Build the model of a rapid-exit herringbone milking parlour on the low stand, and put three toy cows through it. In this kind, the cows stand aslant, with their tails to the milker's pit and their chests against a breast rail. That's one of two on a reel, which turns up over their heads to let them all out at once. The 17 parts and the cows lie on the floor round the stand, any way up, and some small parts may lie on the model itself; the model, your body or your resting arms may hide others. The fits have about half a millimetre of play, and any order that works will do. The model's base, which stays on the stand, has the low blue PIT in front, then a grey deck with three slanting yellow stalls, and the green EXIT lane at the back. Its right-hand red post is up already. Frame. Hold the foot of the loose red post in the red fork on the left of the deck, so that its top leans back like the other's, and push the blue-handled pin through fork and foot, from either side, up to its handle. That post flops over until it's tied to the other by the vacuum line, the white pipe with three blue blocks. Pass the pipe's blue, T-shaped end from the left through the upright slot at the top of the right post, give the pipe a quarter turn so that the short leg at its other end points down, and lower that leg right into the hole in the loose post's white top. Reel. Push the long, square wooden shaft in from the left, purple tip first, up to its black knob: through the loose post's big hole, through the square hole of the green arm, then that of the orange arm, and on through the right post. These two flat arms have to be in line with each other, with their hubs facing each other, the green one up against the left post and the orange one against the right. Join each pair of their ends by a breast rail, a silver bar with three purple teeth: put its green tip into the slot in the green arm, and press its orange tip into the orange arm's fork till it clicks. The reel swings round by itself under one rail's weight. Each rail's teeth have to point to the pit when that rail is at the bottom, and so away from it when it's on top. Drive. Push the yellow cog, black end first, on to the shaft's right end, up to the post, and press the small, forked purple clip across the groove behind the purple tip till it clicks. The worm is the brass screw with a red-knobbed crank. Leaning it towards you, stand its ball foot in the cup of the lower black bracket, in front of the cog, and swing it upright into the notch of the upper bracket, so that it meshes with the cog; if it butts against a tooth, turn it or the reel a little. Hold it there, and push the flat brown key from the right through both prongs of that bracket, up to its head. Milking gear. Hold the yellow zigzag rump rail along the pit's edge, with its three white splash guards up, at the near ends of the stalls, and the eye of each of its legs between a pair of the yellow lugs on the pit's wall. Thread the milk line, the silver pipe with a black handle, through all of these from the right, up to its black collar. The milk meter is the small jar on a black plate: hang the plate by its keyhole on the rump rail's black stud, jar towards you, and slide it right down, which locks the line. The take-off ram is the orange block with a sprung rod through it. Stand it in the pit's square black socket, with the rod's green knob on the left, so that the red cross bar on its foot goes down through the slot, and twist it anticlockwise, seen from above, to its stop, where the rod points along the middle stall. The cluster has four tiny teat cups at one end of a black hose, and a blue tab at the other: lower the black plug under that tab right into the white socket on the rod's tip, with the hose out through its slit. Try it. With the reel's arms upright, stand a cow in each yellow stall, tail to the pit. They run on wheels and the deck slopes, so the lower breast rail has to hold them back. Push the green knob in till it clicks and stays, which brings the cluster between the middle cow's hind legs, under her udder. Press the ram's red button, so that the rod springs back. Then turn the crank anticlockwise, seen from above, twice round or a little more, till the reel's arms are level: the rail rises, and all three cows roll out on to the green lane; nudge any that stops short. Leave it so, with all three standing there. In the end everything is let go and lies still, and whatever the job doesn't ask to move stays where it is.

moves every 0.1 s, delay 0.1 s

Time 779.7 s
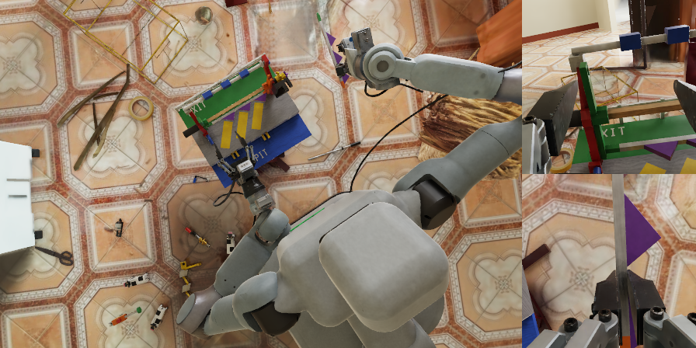C587 R556769351484594531593504536008e654679304 L468754295452505587587512547070e452760156

R462454489502486501493
R464453489502487502493
R466452489502488502493
R467451488502488502493e482458493
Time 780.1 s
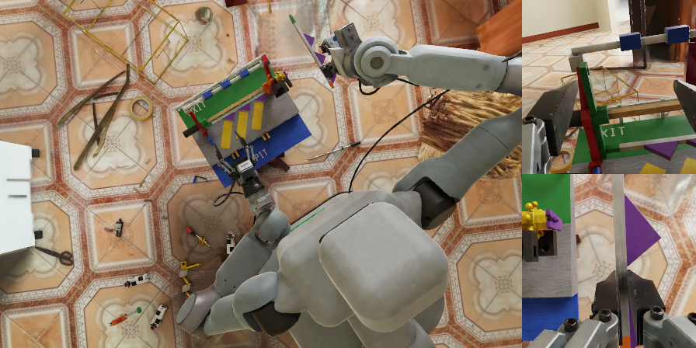C587 R541752344477594527584505554008e646665306 L468754295452505587587512547070e452760156

R466450488503487503493e469418469
R471451489503487502493e465415458
R475458492503485499493
R472464492503483499493
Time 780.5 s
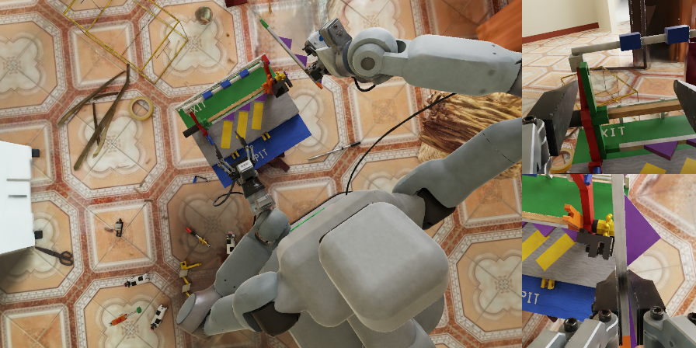C587 R527734336468592521570508571008e632637294 L468754295452505587587512547070e452760156

R476472494503482497493e423435433
R477478496503482497493e439463456
R479489499503483497493
R479496499502482497493
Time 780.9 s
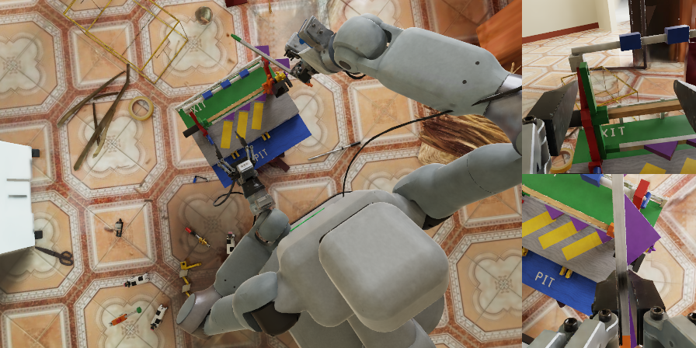C587 R516725332466593515549504587008e607615274 L468754295452505587587512547070e452760156

R478502496501482497493e477500510
R479504497502482497493e474500508
R481508498502482497493
R481511499502482497493
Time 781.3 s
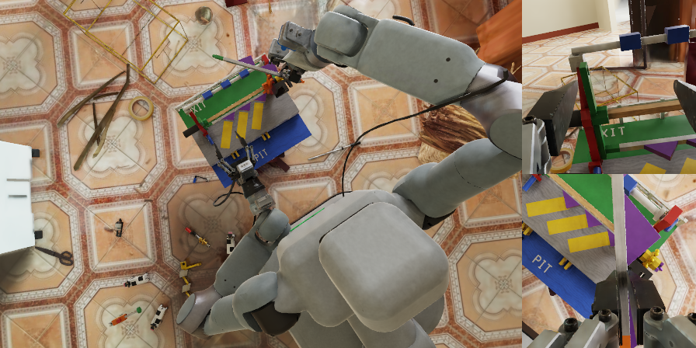C587 R509727330468595508524500597008e597615278 L468754295452505587587512547070e452760156

R481514499501481497493e470504512
R482516500501481497493e467504509
R486519504502483496493
R485520503502483496493
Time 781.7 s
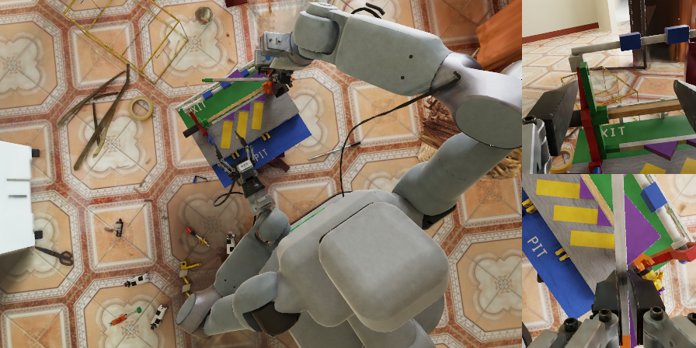C587 R503734330472596501496498600008e587617284 L468754295452505587587512547070e452760156

R484522501502481496493
R485523501501482497493
R490513501500490499493e495513520
R491511502501492499493e499513520
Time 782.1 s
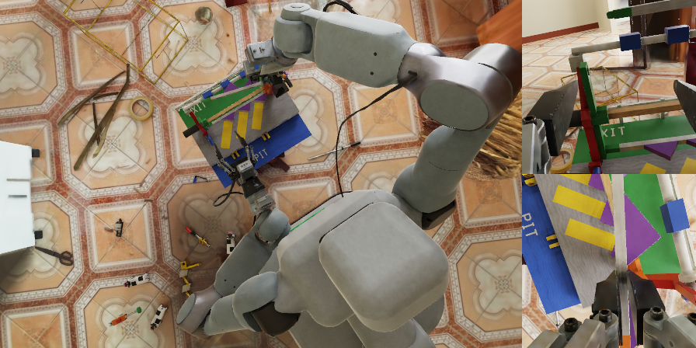C587 R499743330478598496472497596008e578622291 L468754295452505587587512547070e452760156

R490512502501490499493
R491514499500490499493
R493509502501492499493
R494507502501494499493e500511515
